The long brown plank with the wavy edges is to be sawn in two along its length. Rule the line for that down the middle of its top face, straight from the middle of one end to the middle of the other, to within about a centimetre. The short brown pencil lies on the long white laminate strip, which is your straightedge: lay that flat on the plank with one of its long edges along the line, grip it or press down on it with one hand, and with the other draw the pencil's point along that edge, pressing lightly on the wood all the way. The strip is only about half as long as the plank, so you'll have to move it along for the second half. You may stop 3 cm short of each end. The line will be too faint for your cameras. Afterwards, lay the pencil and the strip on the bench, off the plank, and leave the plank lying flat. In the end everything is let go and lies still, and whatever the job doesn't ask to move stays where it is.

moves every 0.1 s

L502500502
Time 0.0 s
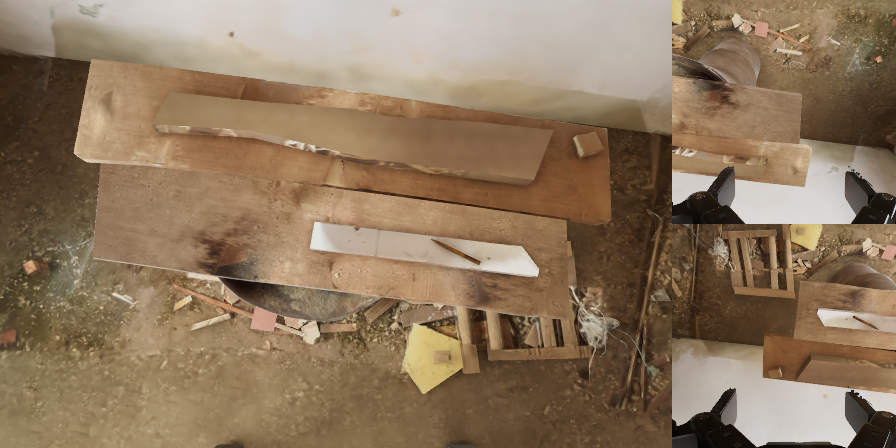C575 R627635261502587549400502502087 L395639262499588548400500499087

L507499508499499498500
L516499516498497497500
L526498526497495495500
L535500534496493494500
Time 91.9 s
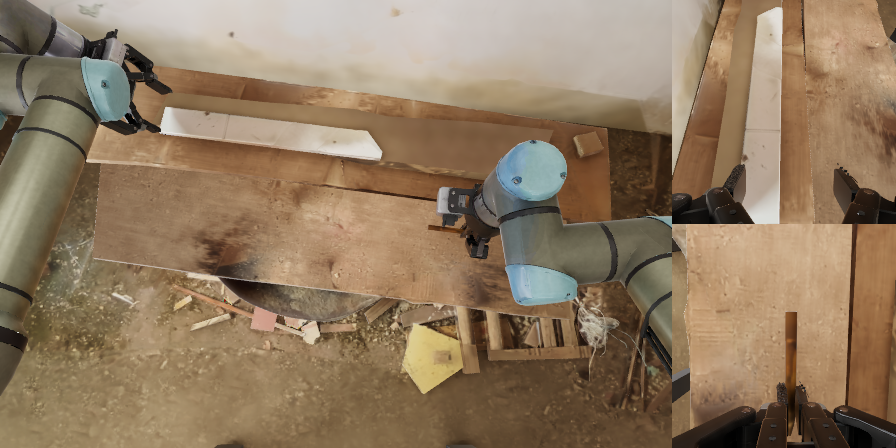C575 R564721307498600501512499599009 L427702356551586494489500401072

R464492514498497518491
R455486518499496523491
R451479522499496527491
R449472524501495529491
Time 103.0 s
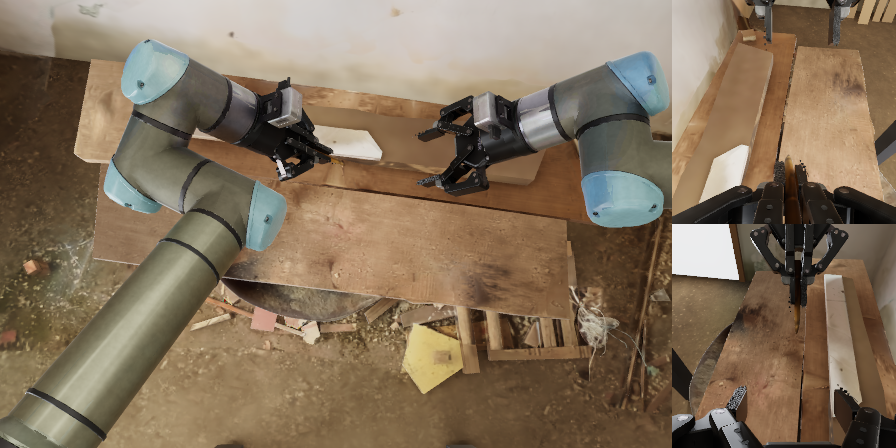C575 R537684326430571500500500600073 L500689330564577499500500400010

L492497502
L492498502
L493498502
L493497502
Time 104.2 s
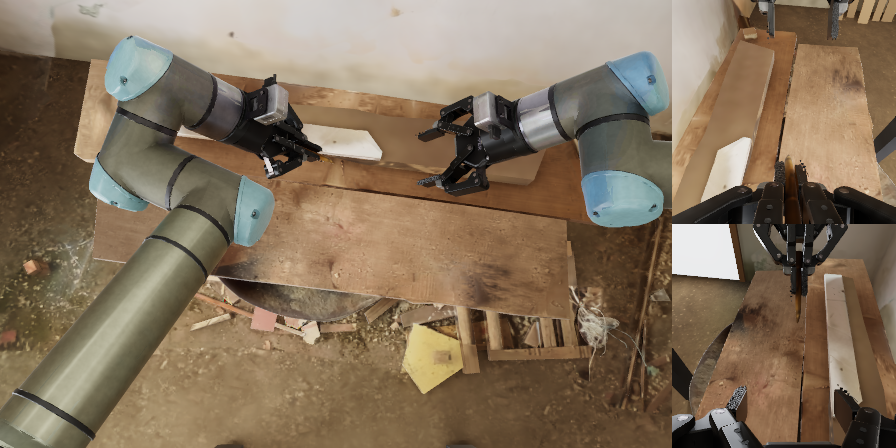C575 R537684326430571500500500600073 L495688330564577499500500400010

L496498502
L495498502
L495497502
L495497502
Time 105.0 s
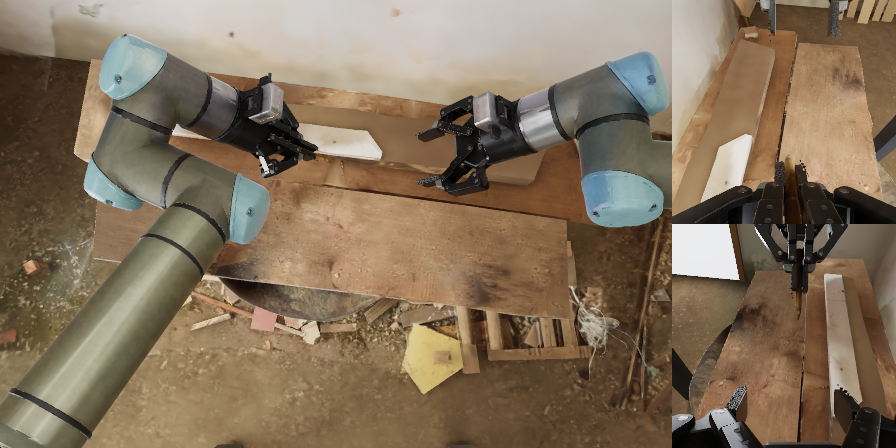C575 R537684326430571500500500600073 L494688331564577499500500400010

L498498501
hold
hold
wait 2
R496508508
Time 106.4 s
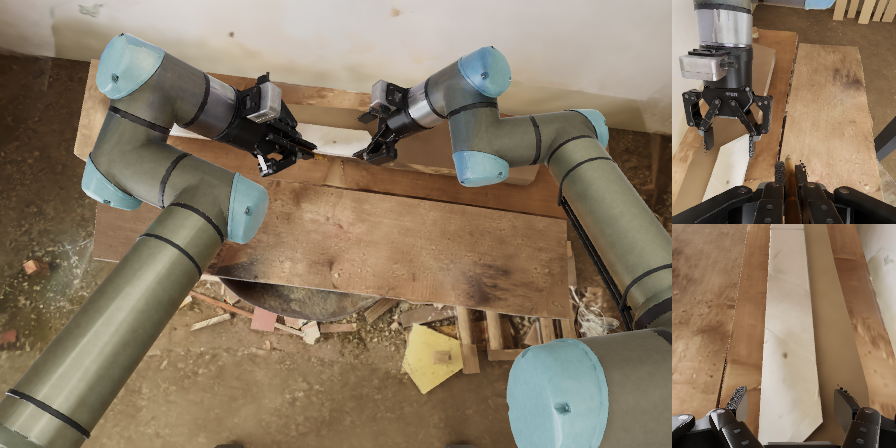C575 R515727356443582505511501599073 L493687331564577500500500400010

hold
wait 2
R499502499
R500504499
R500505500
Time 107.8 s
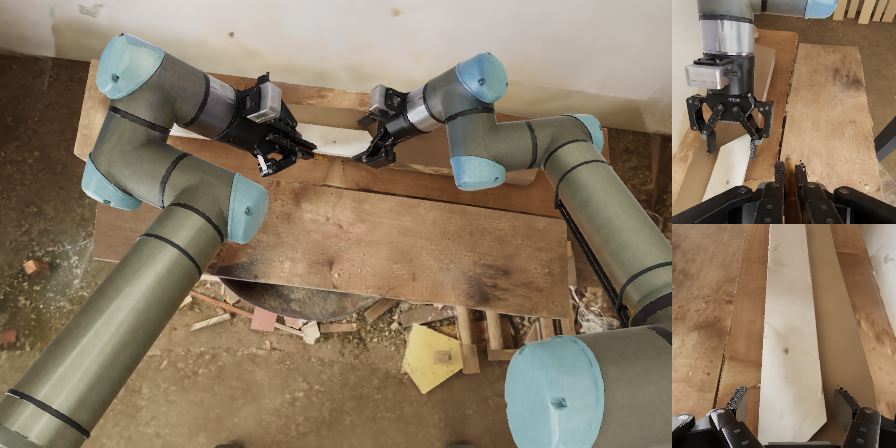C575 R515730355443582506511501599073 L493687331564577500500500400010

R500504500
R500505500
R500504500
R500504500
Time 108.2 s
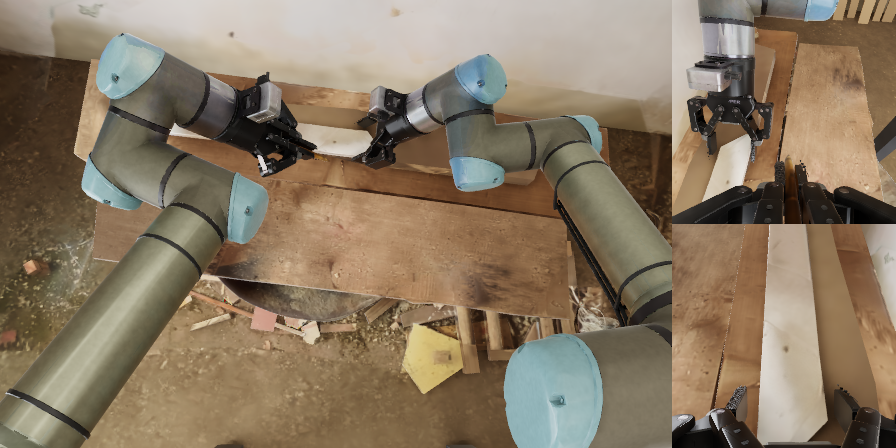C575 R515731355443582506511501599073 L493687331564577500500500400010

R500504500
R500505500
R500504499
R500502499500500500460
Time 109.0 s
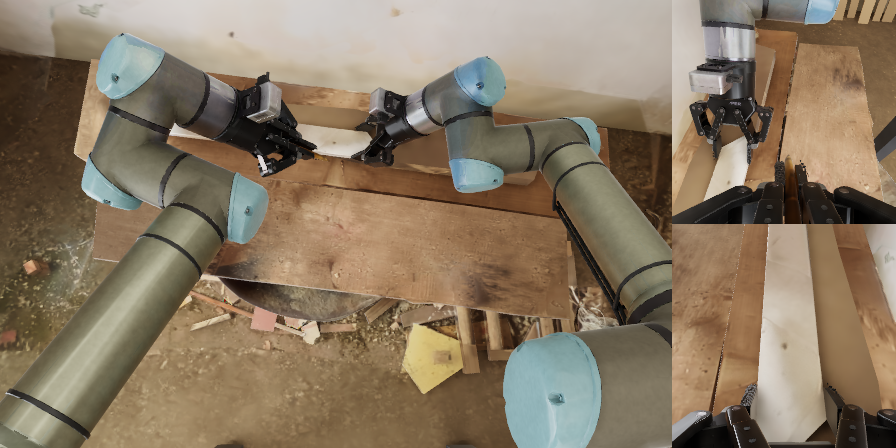C575 R515732355443582506511501599057 L493687331564577500500500400010

R500500500500500500460
hold
hold
hold
hold
R500501500
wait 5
L501500501
L502501503502502501490
L503503506504505501490
L504507509506509502490
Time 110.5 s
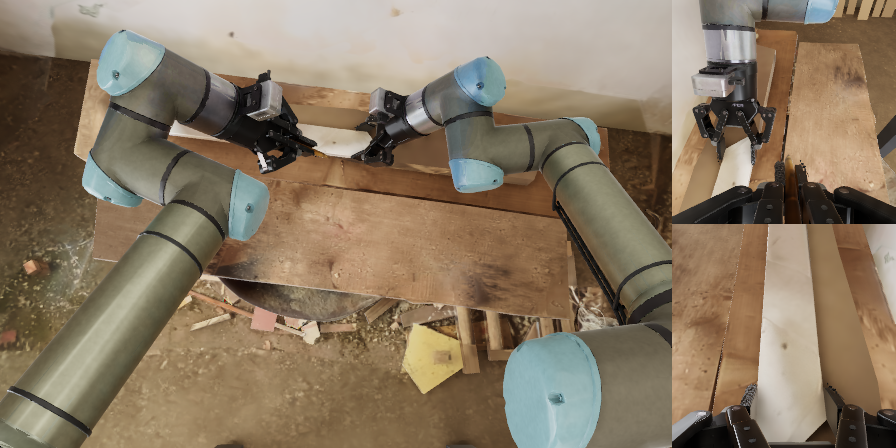C575 R515732355443582506511501599057 L493687332563578500496503400010

L507509512507511502490
L508511515509513502490
L509513517511516502490
L509515519512518502490
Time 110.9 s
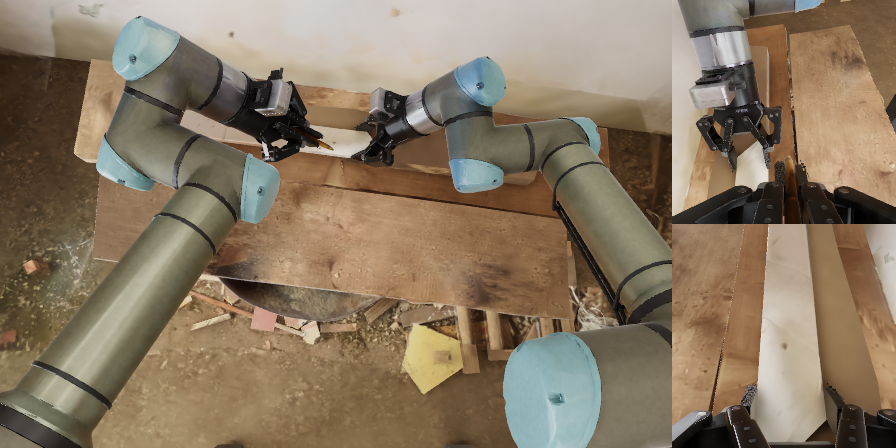C575 R515732355443582506511501599057 L496690338561579499479515403010

L510516520513520503490
L511518521514521503490
L511518522515522503490
L511520522515523503490
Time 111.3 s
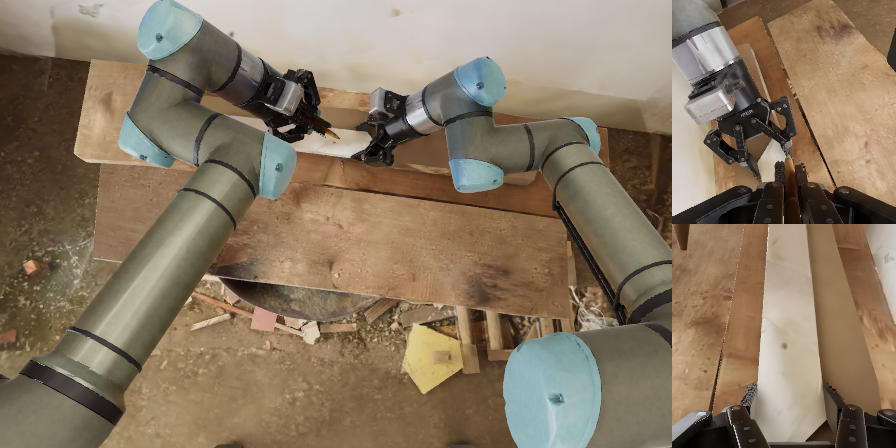C575 R515732355443582506511501599057 L499695346558581498455530416010

L511521522515524503490
L512522521515525503490
L511523521515526503490
L511523519515526503490
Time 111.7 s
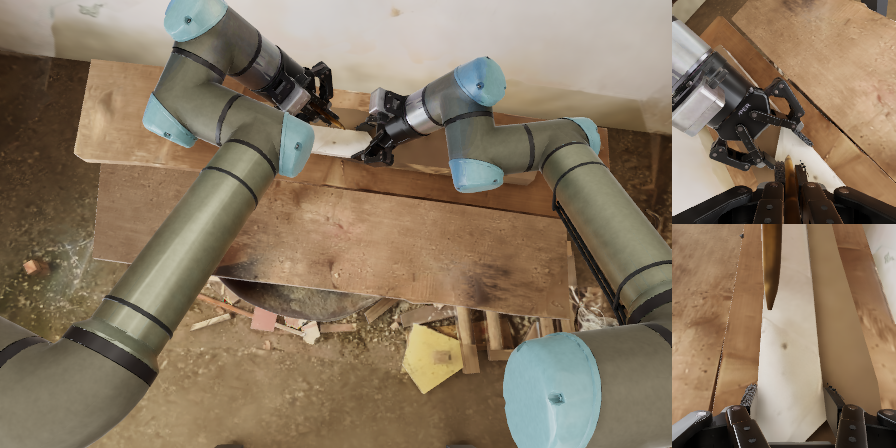C575 R515732355443582506511501599057 L502702354554584497431542441010

L510524518514525503490
L509524517514524503490
L508524516513524503490
L508523514512523502490
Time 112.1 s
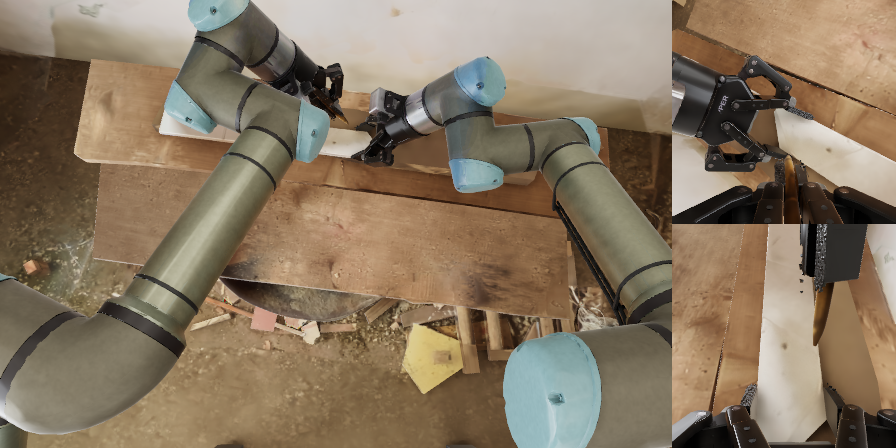C575 R515732355443582506511501599057 L504709361550586496416547472010

L508521512510521502490
L507520510509519502490
L506518508508517502490
L505517507507515501490
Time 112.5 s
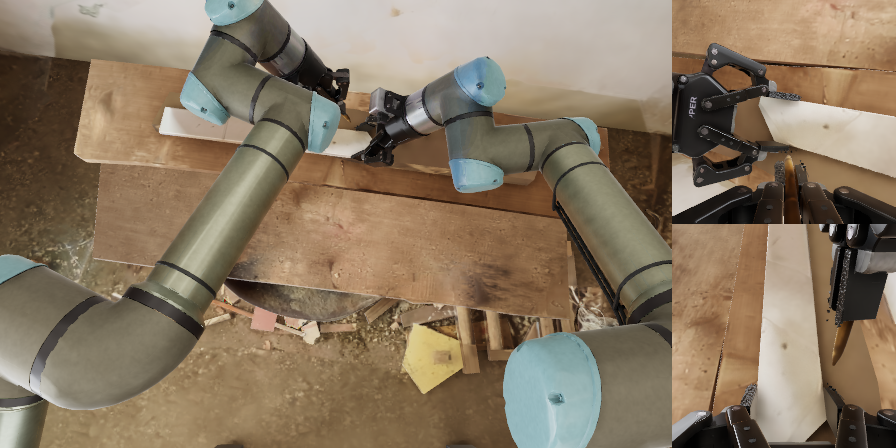C575 R515732355443582506511501599057 L506715365548588495412548498010

L505514505505512501490
L504511503504509501490
L503508501502506501490
L503505500
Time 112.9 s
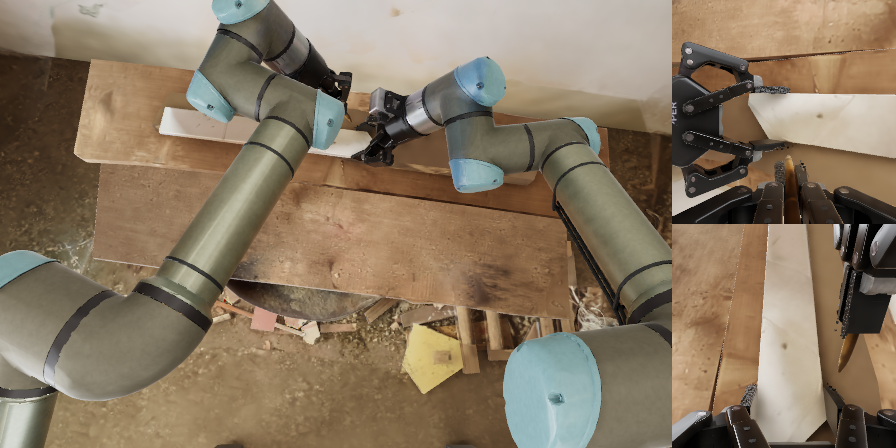C575 R515732355443582506511501599057 L506718367546588494412547509010

L502505499
L502503498
L502504498
L502502498
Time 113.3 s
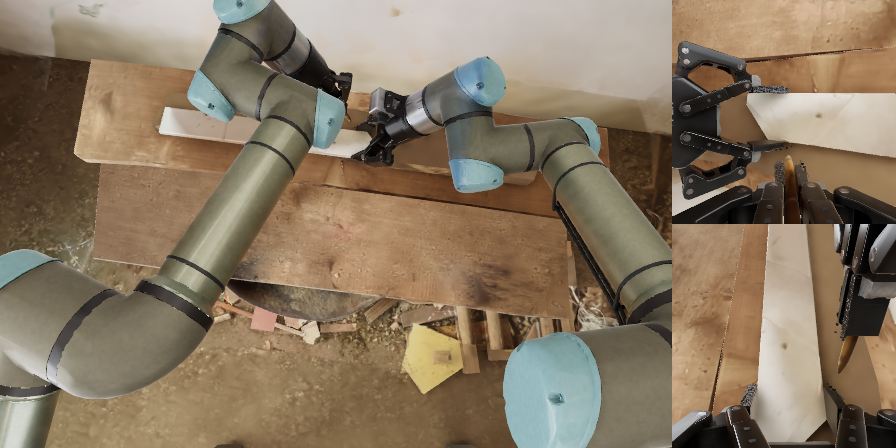C575 R515732355443582506511500599057 L506718367546588494412547510010

L502502499
L502502499
L501502499
hold
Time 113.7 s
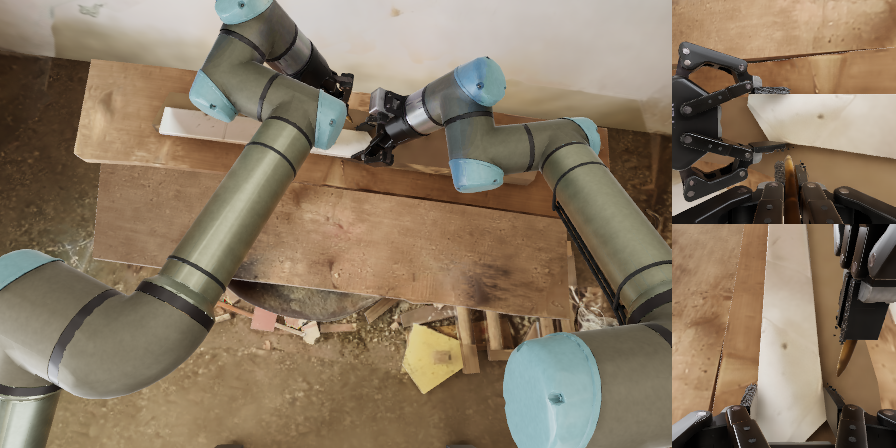C575 R515732355443582506511500599057 L507719366546588493412547510010

hold
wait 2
L501500500
L501500499
L502501499
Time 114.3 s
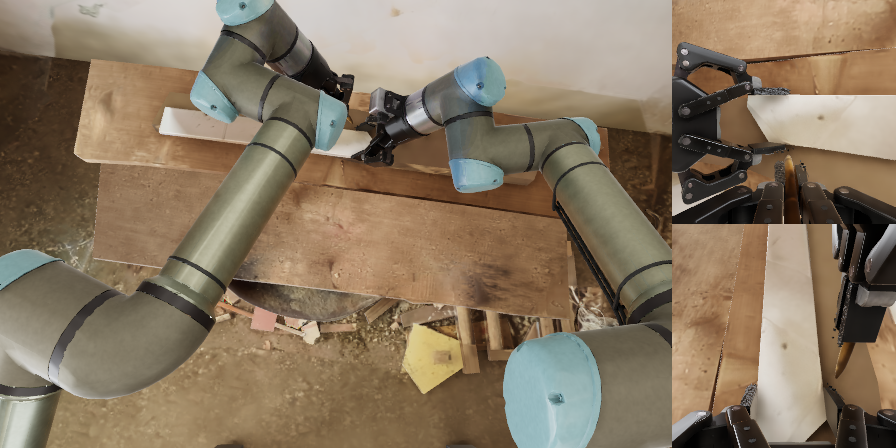C575 R515732355443582506511500599057 L507719366546589493412546510010

L502502498
L502500499
L501501498
L501499499501499500490
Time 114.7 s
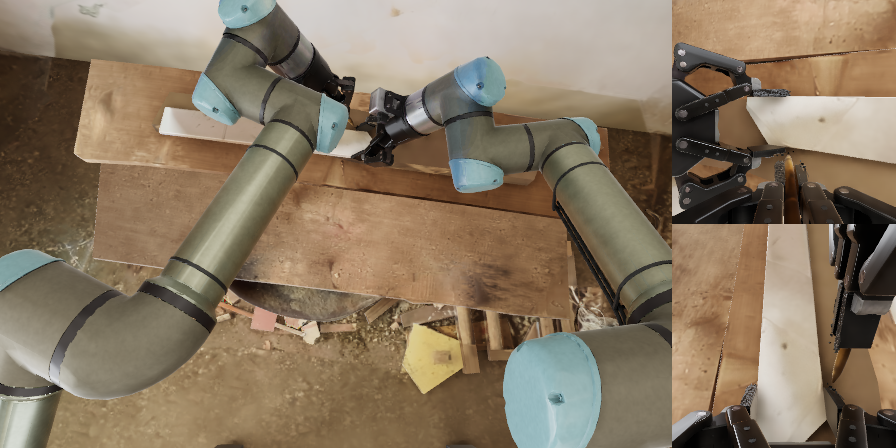C575 R515732355443582506511500599057 L508720366546589493412546510010

L501500499
L502499499
L502500499
L502501498
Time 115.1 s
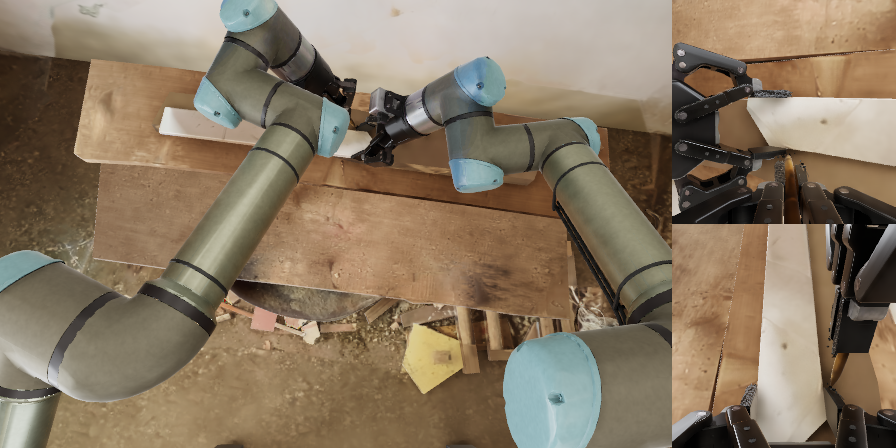C575 R515732355443582506511500599057 L508721365546589494412546509010

hold
L501501499
L501500499
L501501499
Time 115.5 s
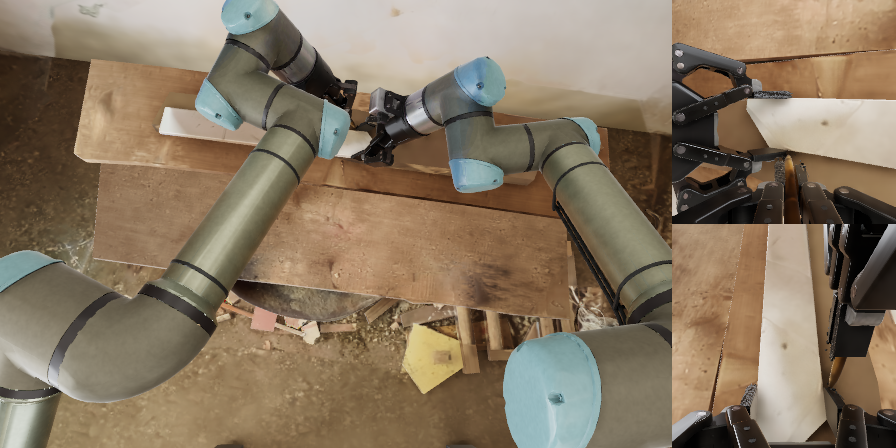C575 R515732355443582506511500599057 L509721365546589494412546509010

L501501499
L501501500
hold
L500502499
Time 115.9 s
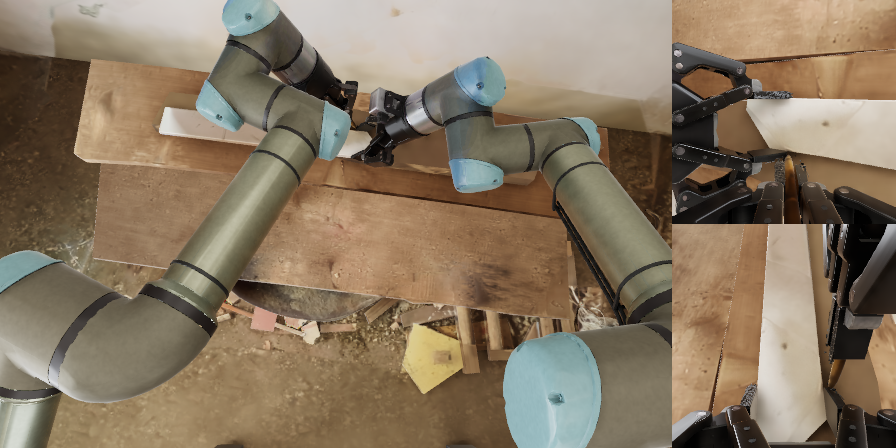C575 R515732355443582506511500599057 L509722365546589494412546510010

L500503499
L500503499
L500502500
L500503500
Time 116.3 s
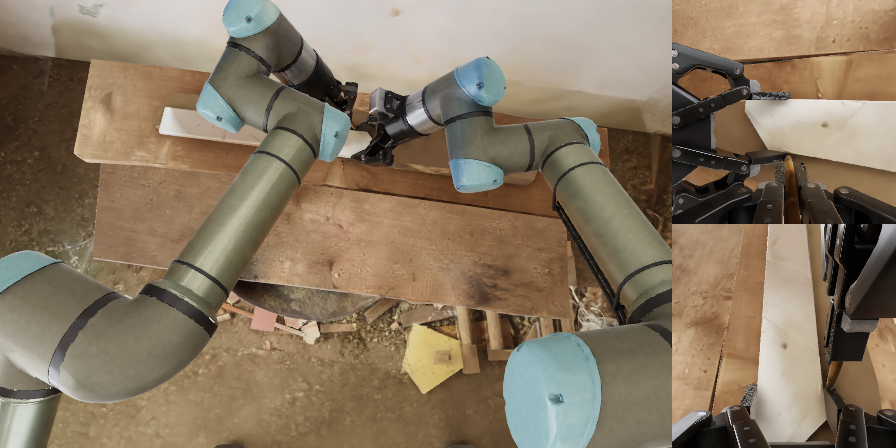C575 R515732355443582506511500599057 L509722365546589495412546510010

L500503500
L500504500
L500505500
L500505500
L500505499
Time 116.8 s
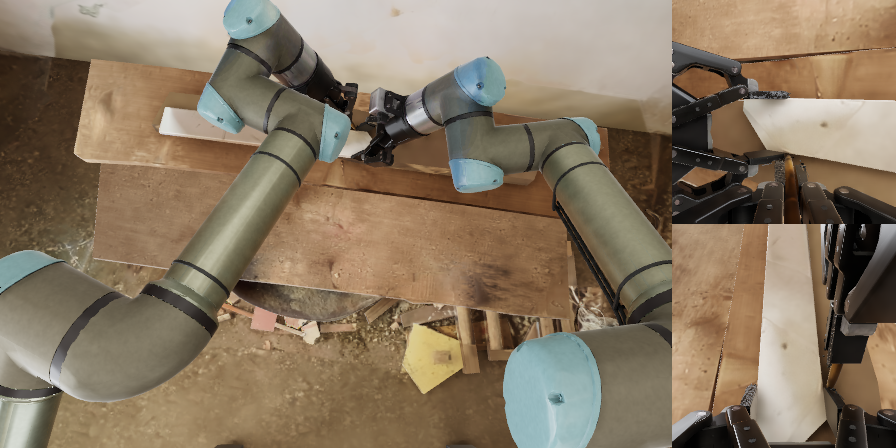C575 R515732355443582506511500599057 L509723365546589495412546510010

L500505499
L500505499
L500504500
L500505500
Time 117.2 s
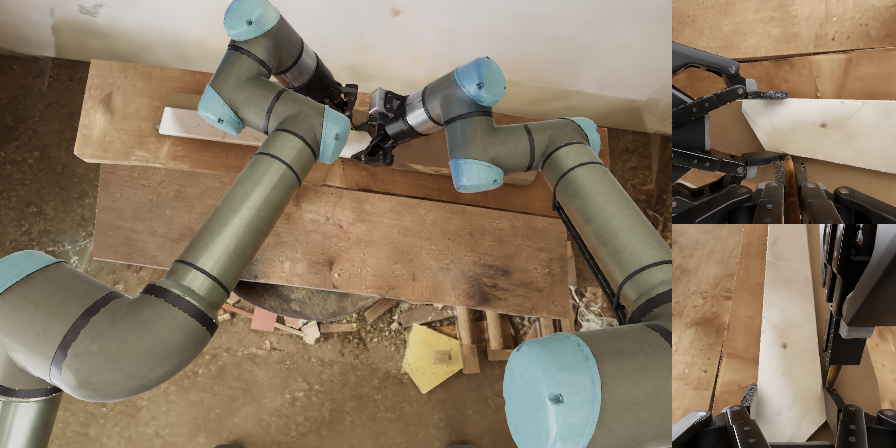C575 R515732355443582506511500599057 L509724365546589495412547510010

L500500500
hold
L500499500
hold
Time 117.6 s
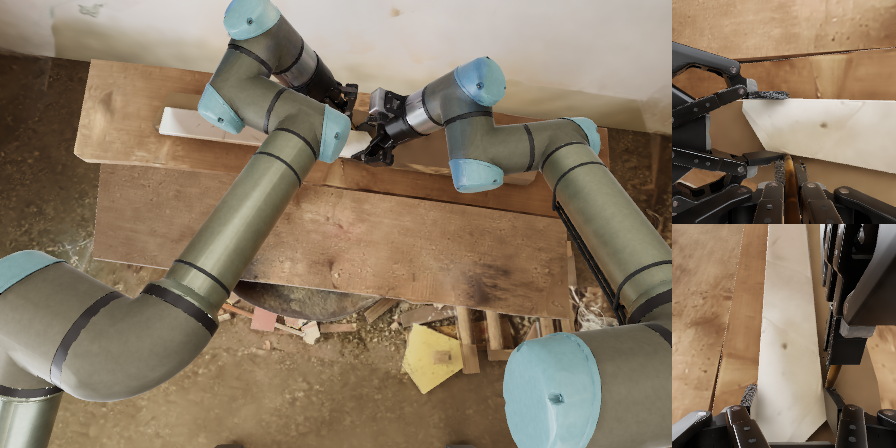C575 R515732355443582506511500599057 L509723365546589495412546510010

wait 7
L500500500
L500501499
hold
L499502499
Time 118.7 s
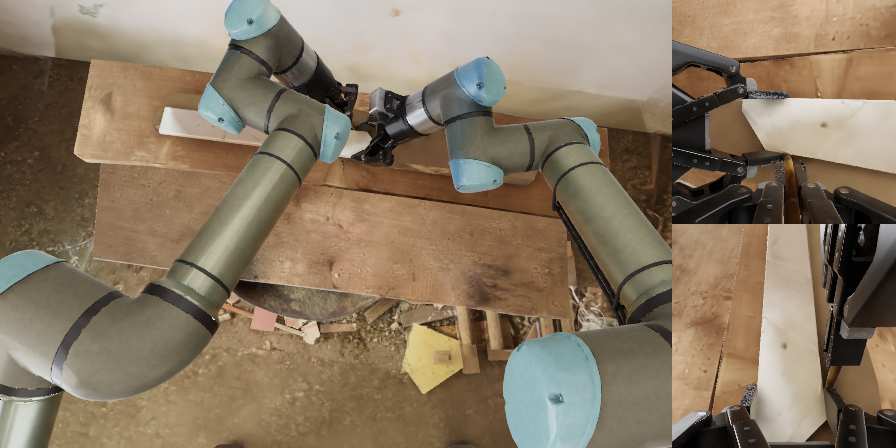C575 R515732355443582506511500599057 L509724365546589495412546509010

L497501499
L495501498
L491500499
L487500500
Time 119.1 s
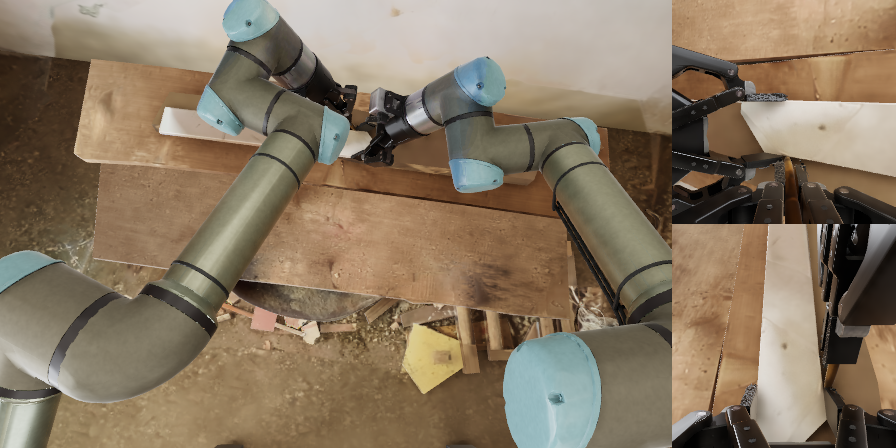C575 R515732355443582506511500599057 L508724364546588494412547510010

L483500501
L480499502
L479499502
L479499503
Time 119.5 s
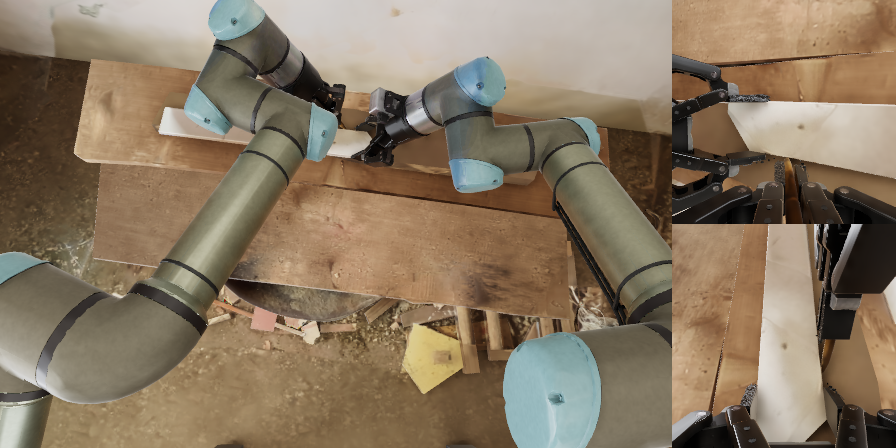C575 R515732355443582506511500599057 L503724365546588494412547510010

L485499502
L485500502
L484500502
L485500502
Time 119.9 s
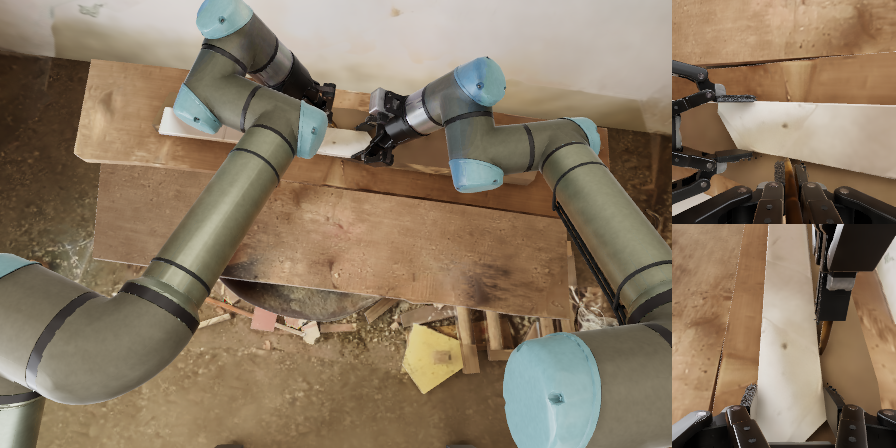C575 R515732355443582506511500599057 L499724365546588494412547510010

L484499502
L483499502
L484499502
L485499502
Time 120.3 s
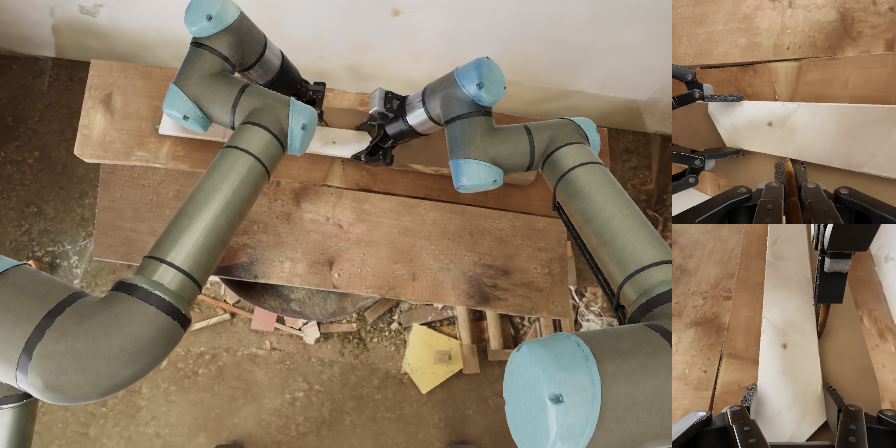C575 R515732355443582506511500599057 L495724366546589494412547510010

L483499502
L484499502
L485500502
L484500502
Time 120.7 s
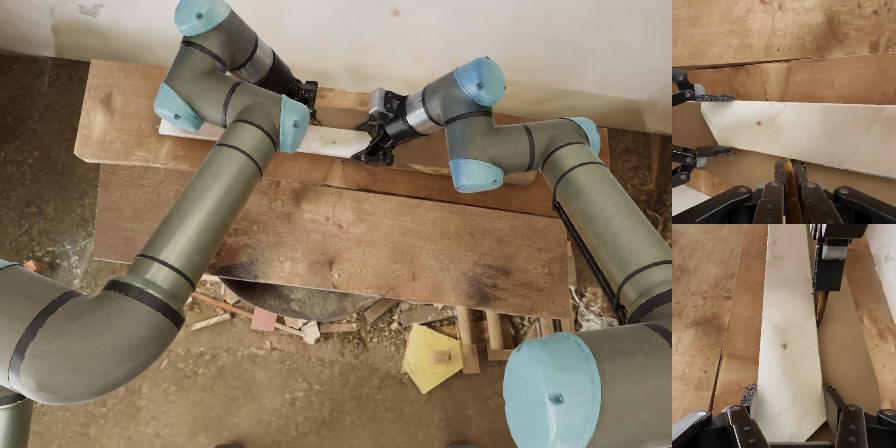C575 R515732355443582506511500599057 L491723366546588494412547510010

L485500502
L484500502
L484500502
L484500502
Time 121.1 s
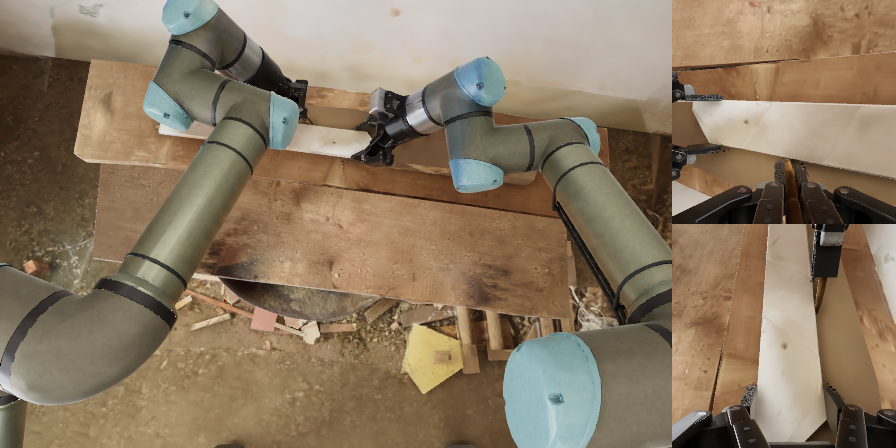C575 R515732355443582506511500599057 L486723367546588494412547510010

L484499502
L483499501
L484499501
L485499502
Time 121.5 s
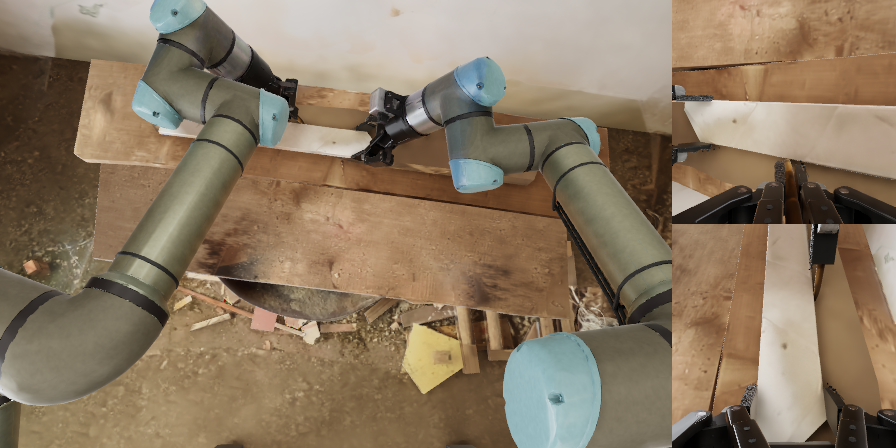C575 R515732355443582506511500599057 L482723367546588494412547510010

L483499502
L484499502
L484499502
L484499502
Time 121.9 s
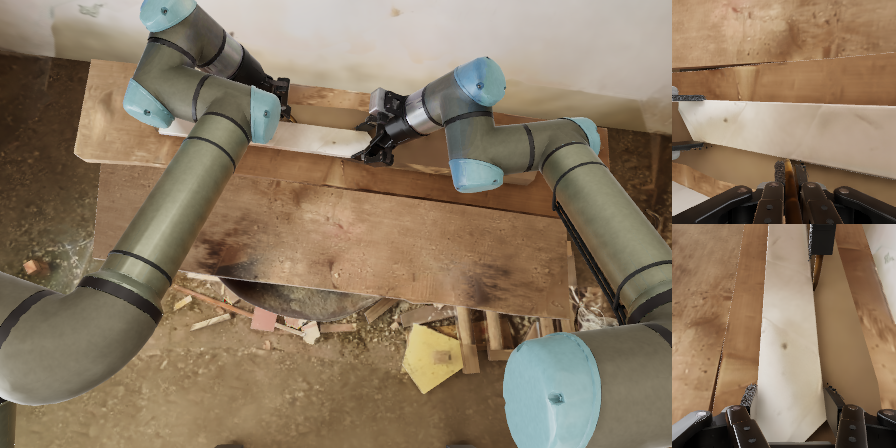C575 R515732355443582506511500599057 L478723367546588494412547510010

L485499502
L485499501
L484499501
L485499501
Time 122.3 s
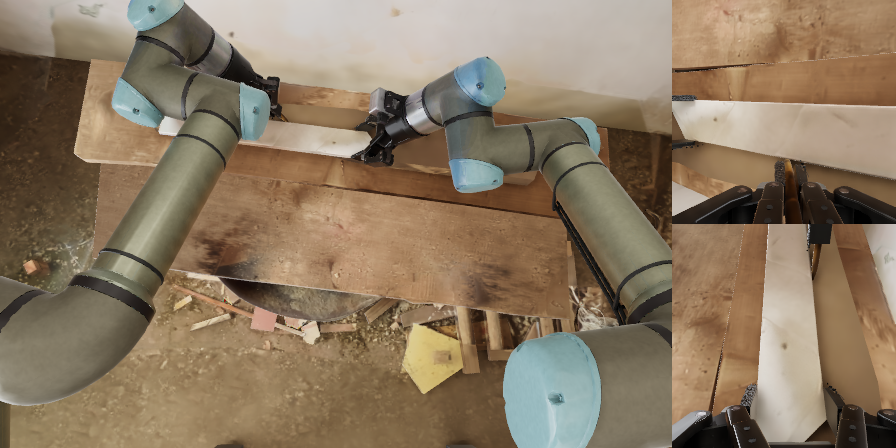C575 R515732355443582506511500599057 L473723368546588494412547510010

L484499502
L483499502
L484499502
L485499502
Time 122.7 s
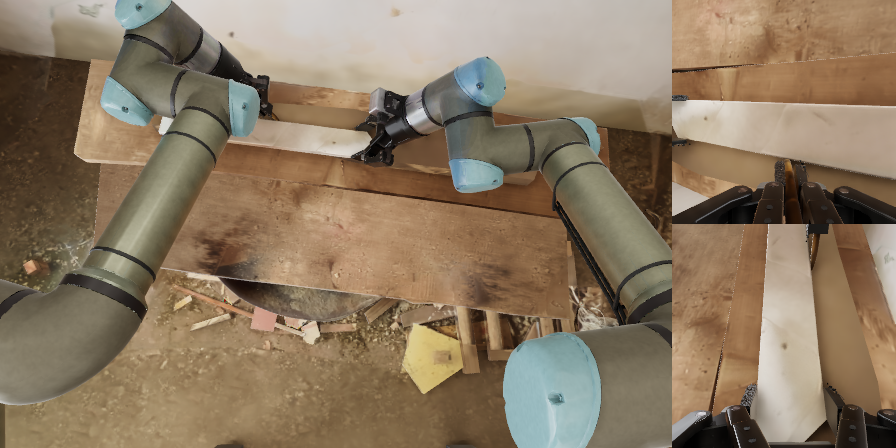C575 R515732355443582506511500599057 L469723368546588494412547510010

L484499502
L485499502
L484499502
L483499502
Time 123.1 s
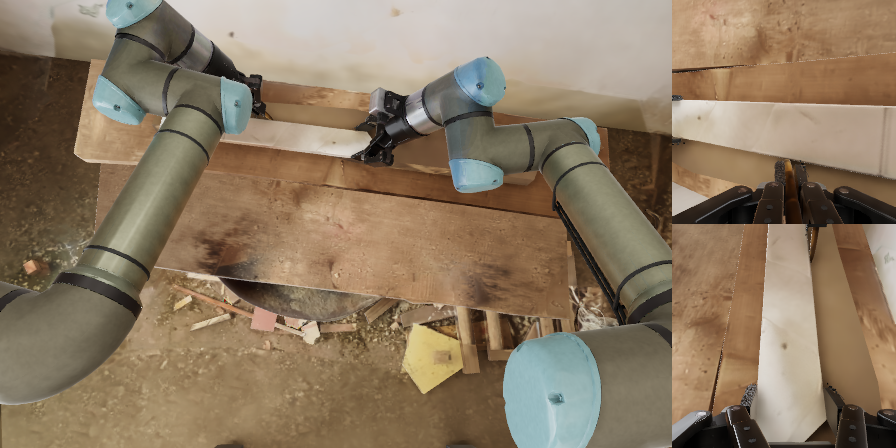C575 R515732355443582506511500599057 L466723369546588494412547510010

L484499502
L484499502
L483499502
L485499501
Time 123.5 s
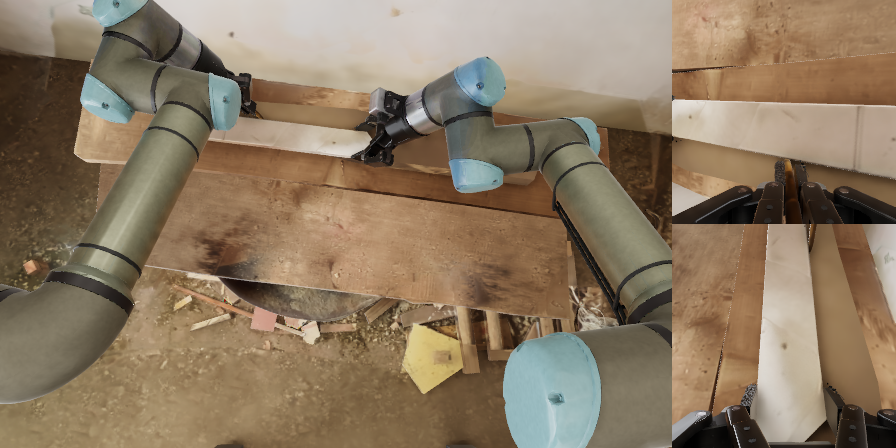C575 R515732355443582506511500599057 L461723369546588494412547510010

L485499501
L484498501
L484499502
L484498502
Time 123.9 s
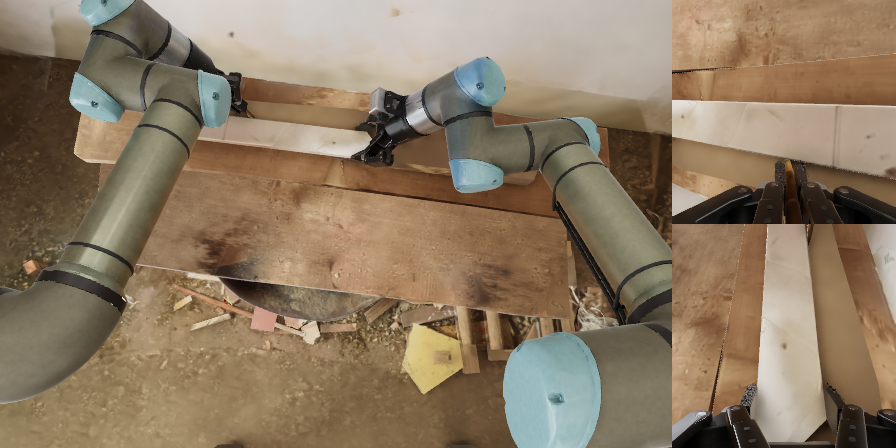C575 R515732355443582506511500599057 L457722369546589494412546510010

L484499502
L486499502
L486499502
L484499502
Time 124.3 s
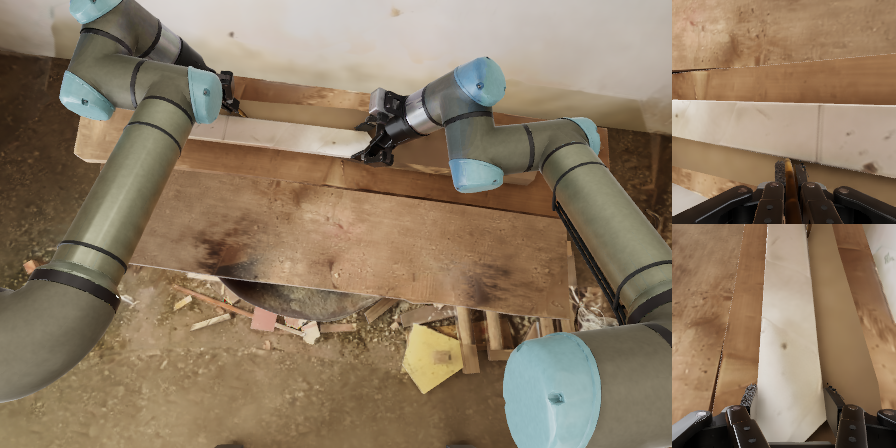C575 R515732355443582506511500599057 L453722370546589494412546510010

L486500501
L486500502
L486500502
L487500502
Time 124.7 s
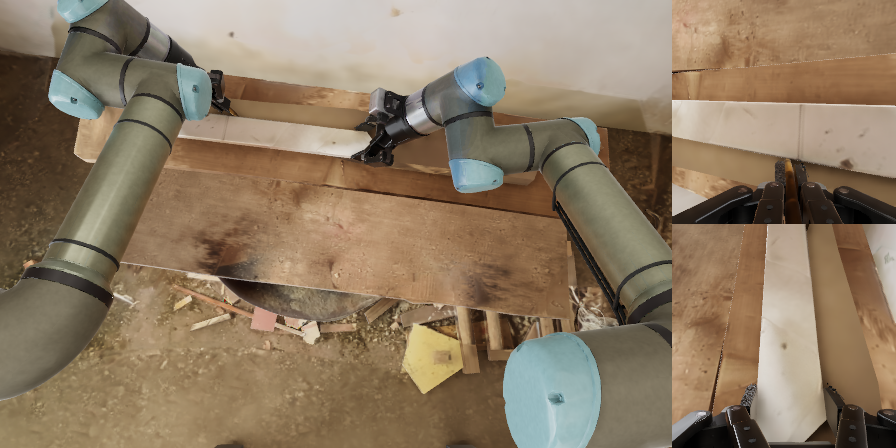C575 R515732355443582506511500599057 L448722370546589494412546510010

L487501502
L485501502
L486501502
L485501501
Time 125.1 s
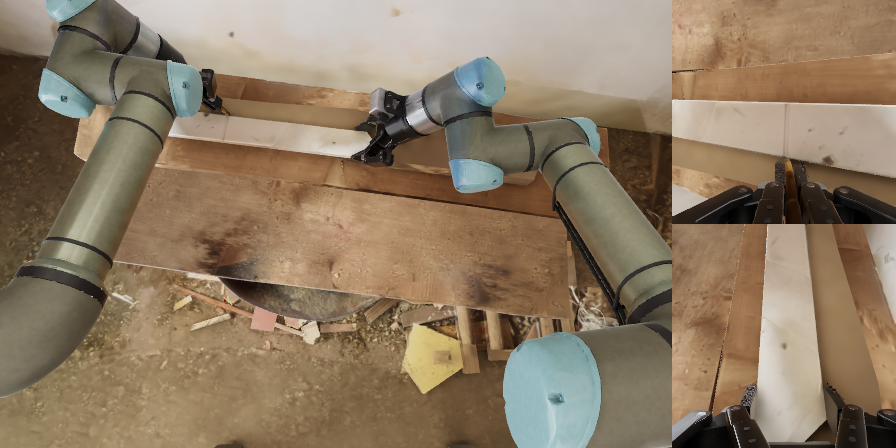C575 R515732355443582506511500599057 L445722371546589494412547510009

L484501501
L485501501
L485501502
L485501502
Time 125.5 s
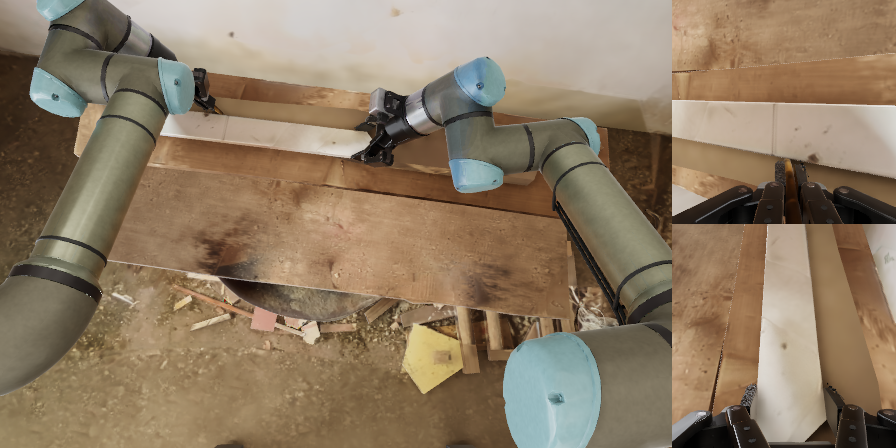C575 R515732355443582506511500599057 L441722371546589494412547510009

L485501502
L485501501
L484501501
L485501501
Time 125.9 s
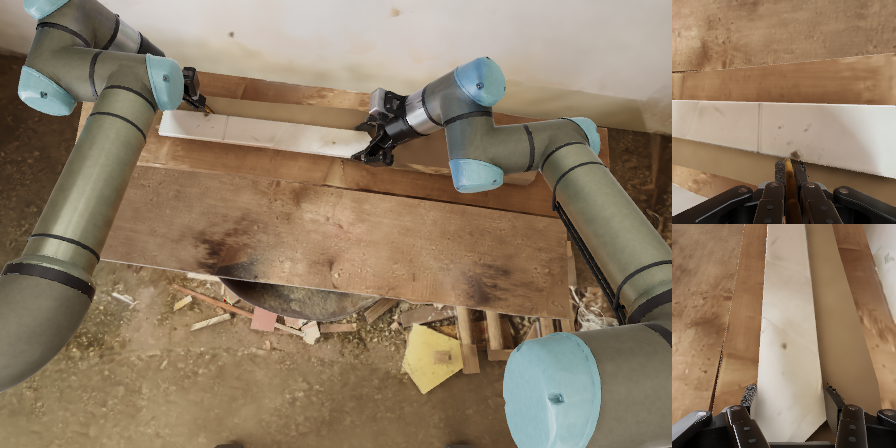C575 R515732355443582506511500599057 L436722372546589494412547510009

L485501501
L484501502
L485501501
L486502501
